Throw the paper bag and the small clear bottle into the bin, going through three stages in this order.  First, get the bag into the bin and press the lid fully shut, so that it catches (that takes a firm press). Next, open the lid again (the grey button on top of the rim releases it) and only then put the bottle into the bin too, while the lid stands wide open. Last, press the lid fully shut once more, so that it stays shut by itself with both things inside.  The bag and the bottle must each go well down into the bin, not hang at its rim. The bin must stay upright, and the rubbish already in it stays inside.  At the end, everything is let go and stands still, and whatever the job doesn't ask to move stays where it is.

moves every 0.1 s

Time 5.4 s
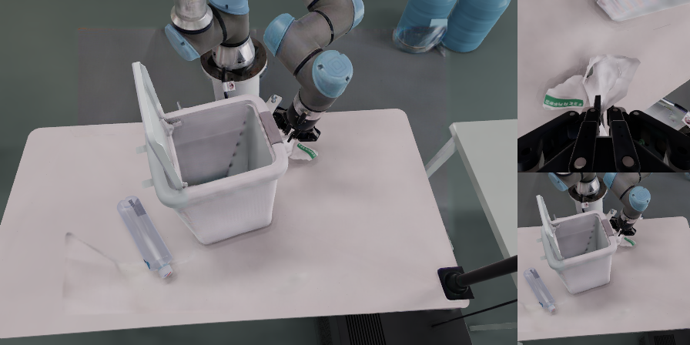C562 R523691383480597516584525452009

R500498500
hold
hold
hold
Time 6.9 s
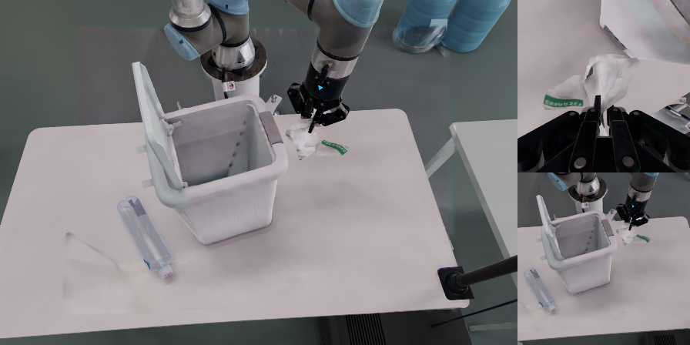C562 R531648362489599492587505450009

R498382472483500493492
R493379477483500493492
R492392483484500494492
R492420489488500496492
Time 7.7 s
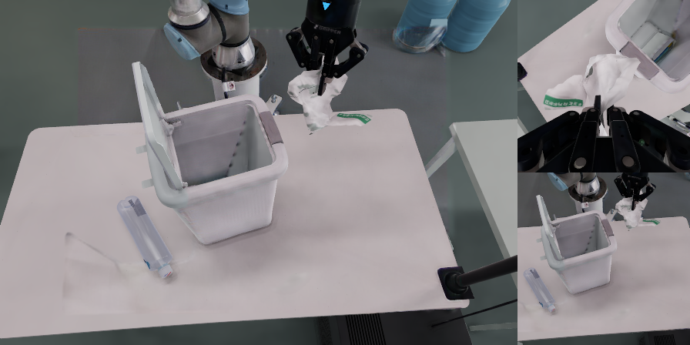C562 R529612355496596474587490451009

R499497500
hold
hold
hold
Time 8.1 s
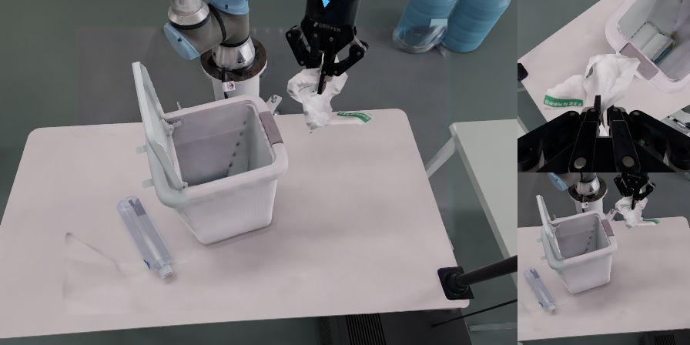C562 R529611355496596473587490451009

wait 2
R473499491500506503492
R410494478498518509492
R349488472497530516492
R362489476497527514492
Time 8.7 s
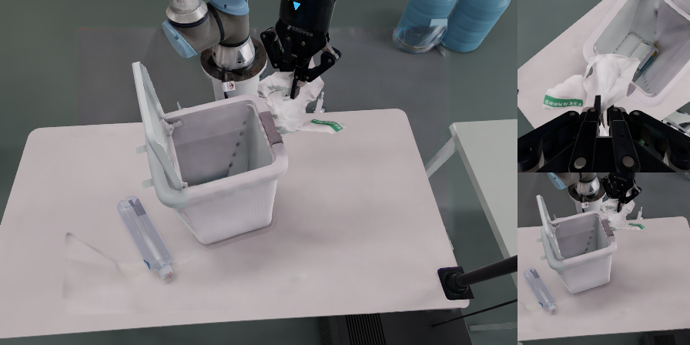C562 R512610351487595473581494441009

R394491484498521511492
R408491492499518509492
R439494496499512506492
R458496498500508504492
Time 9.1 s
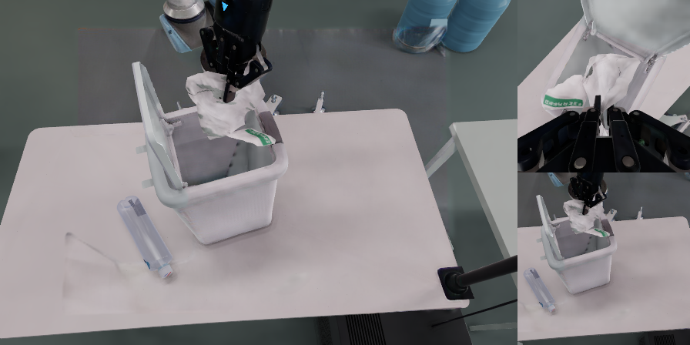C562 R488608348475593475570500429009

R476498499500505503492
R488499500
R495500500
R498501499
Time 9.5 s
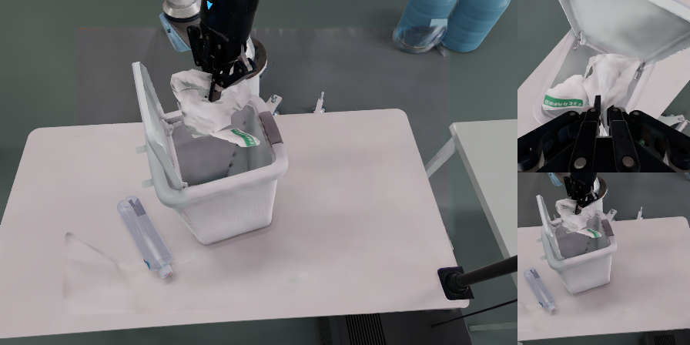C562 R483607348472593476568501427009

hold
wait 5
R502518497504498500492
R503564489514495502492
R501624486527491503492
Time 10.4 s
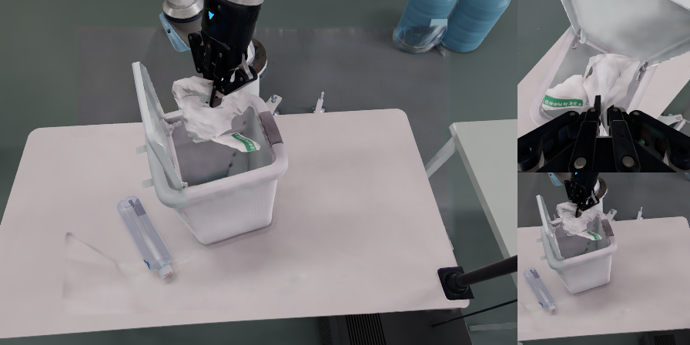C562 R484613347472594479569505428009

R500616488526492503492
R495652495534490503492
R495616500526493502492
R490630508529492501492
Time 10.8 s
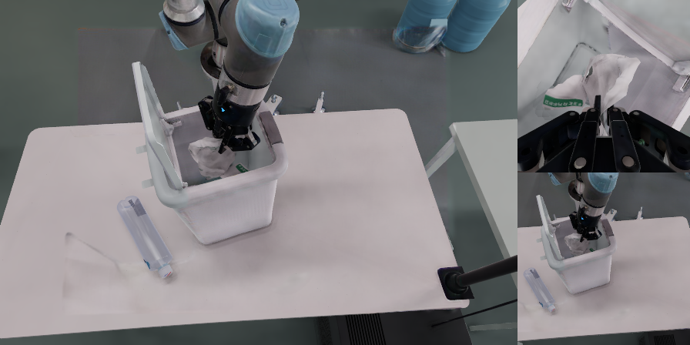C562 R483645344470595500574523437009

R490614512526493500492
R491586511520495500492
R493557509513497500492
R496531506507498500492
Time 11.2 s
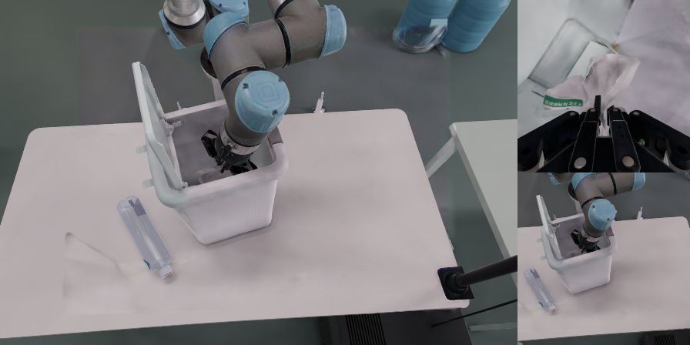C562 R482667347470594516577534445009

R498516504504499500492
R499507503
R499504502
R499502501
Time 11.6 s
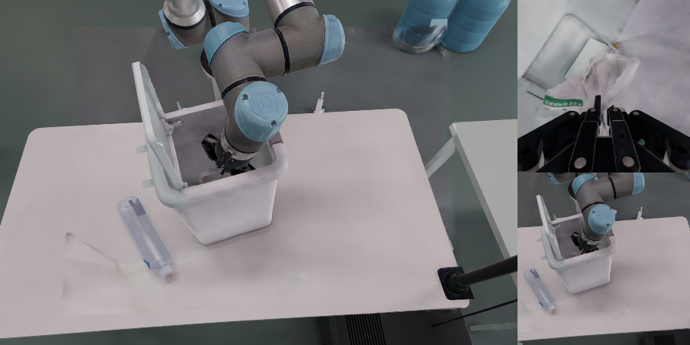C562 R481670347470594518577535446009

hold
hold
hold
R500498500499500500535
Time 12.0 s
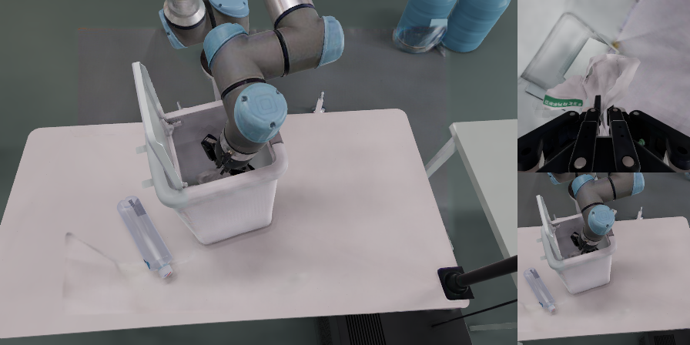C562 R481670347470594518577535447009

R500498500499500500535
R500498500499500500535
R500497500499500500535
R500497499499500500525
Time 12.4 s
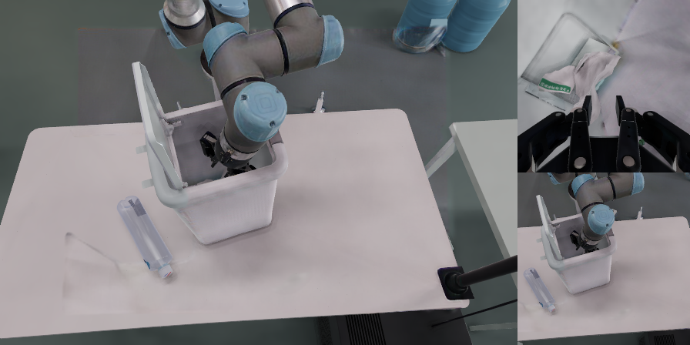C562 R481670348470594518577535446039

R501497500500500500510
R501498500
hold
hold
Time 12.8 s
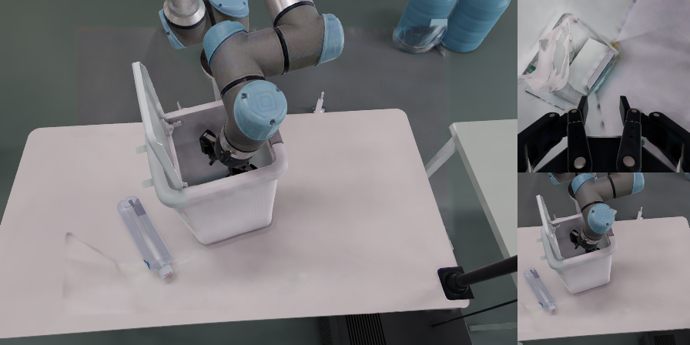C562 R481669348470594518577535446044

hold
hold
R500479491495499497500
R498422473481497492500
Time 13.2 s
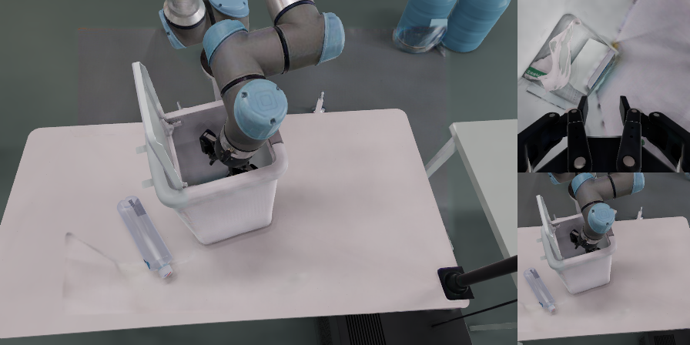C562 R481668347470594517577534446044

R491343460463494486500
R490352464465494488500
R491381475473495491500
R482341486465494490500
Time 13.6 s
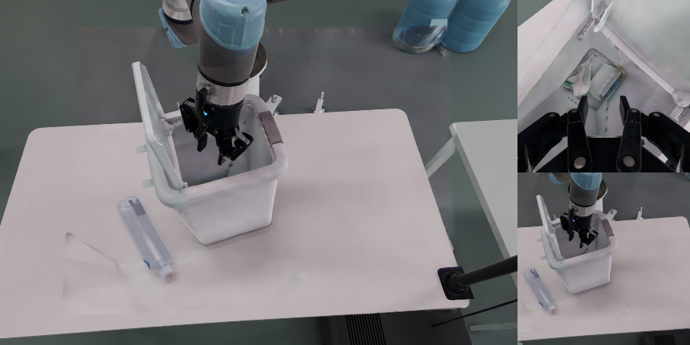C562 R480636338480597490582511444044

R484377493473496493500
R475335504464494492500
R479372507472496494500
R479378513474496495500
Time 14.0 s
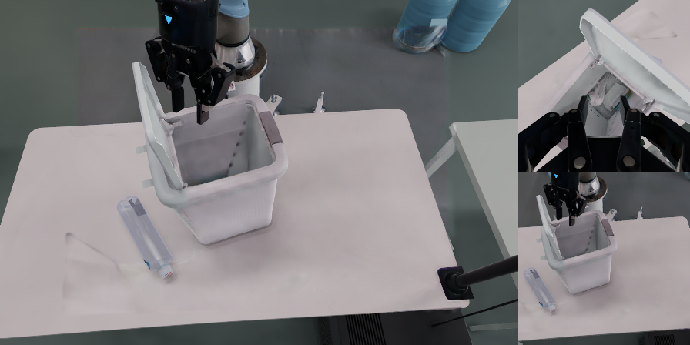C562 R475602338487593465584492447044

R484416512482498497500
R489446509488499498500
R493470505493499499500
R496485503496500500500
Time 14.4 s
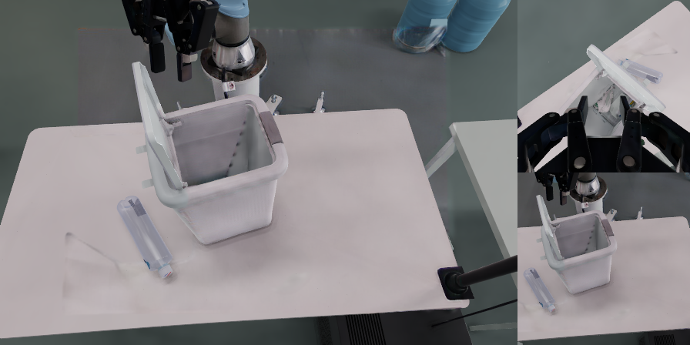C562 R473586340489588454585484450044

R497493501
R498497500
hold
hold
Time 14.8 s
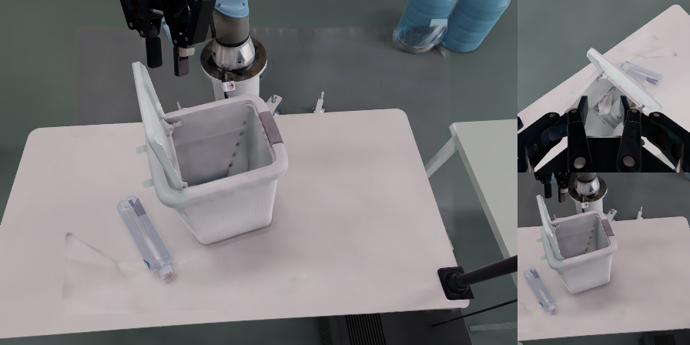C562 R472584340489587452585483450044

hold
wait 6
R496501498503506496493
R492501496506512492493
R488500493508518488486
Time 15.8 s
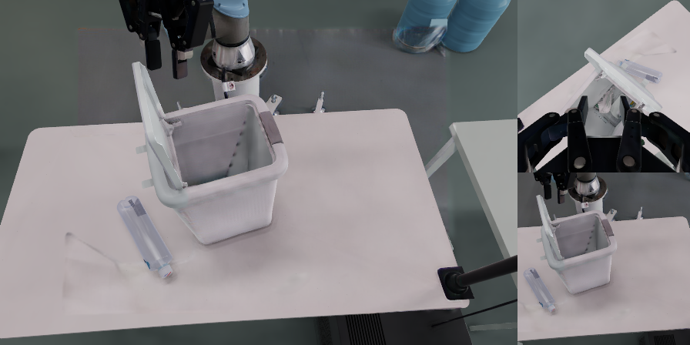C562 R471585340489588455582483446041

R485499492509522486486
R484499491510524485484
R483499491510525484485
R483500490510525484483
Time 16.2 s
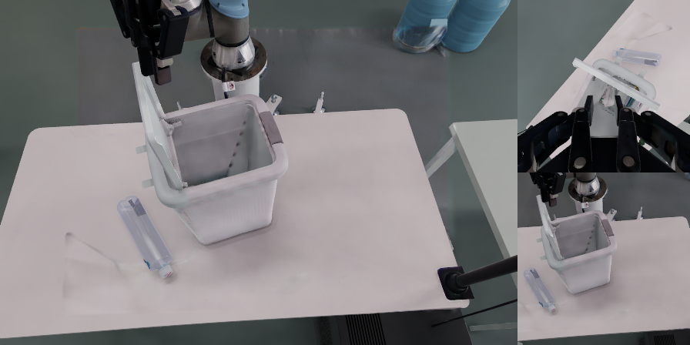C562 R468585338492593464568478430027

R483500490510525484485
R483500490510525484483
R483500490511525484485
R483500490511525484484
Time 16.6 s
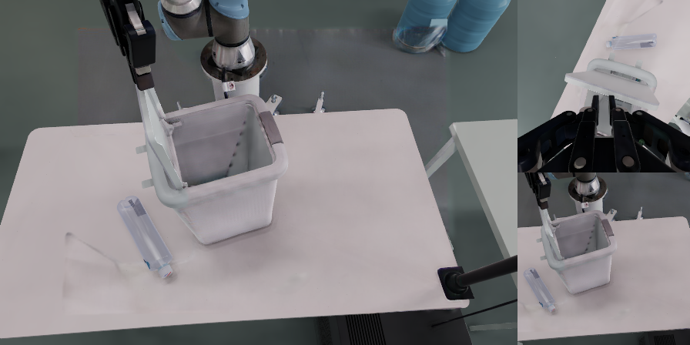C562 R464585335499596473549477416012

R483500490511526484486
R482503491510520489491
R481506492508514493493
R481509493507508497500
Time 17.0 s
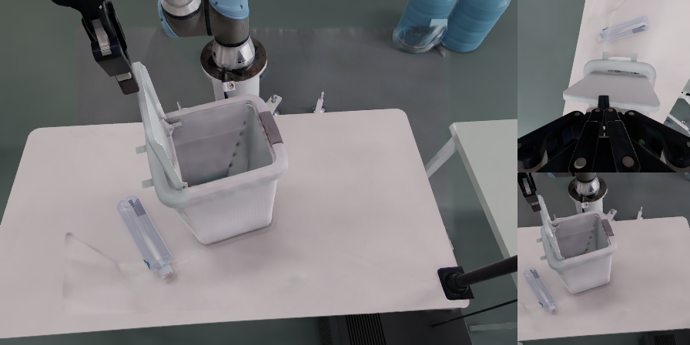C562 R459586333505598481531480407000

R484509495505504499500
R487512496505502501500
R490515497506501501500
R492517497506500502500
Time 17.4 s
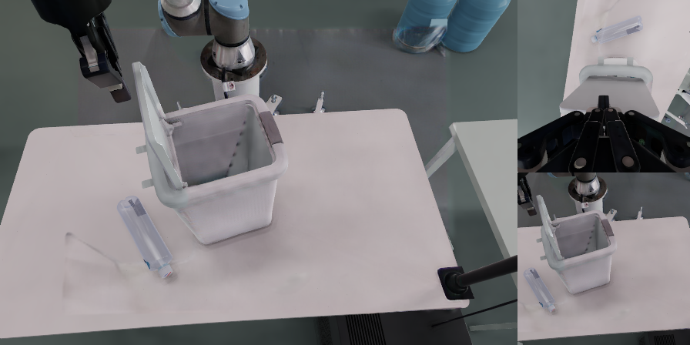C562 R456589332504599486529485405000

R497519499507500502500
R503519501507500502500
R506517502507500502500
R512512503505500502500
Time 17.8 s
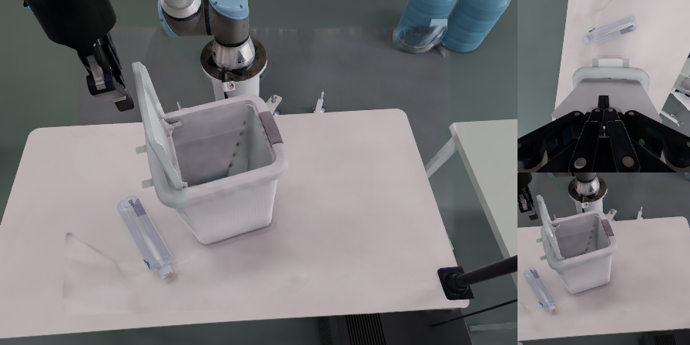C562 R456594332503600491529491405000

R516508505504500501500
R519504506
R522502507
R523500508
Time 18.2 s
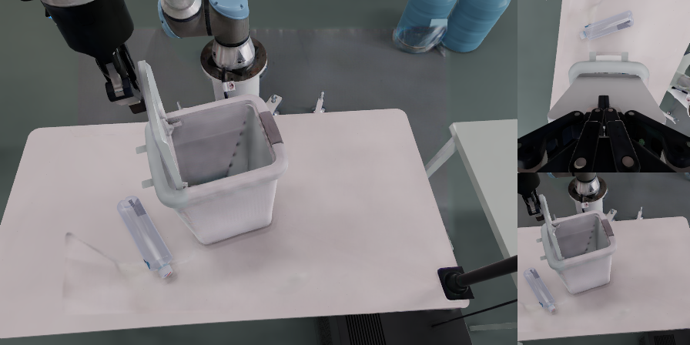C562 R460596333502600494529494404000

R524498508
R519498507
R519499506500500501500
R519501507
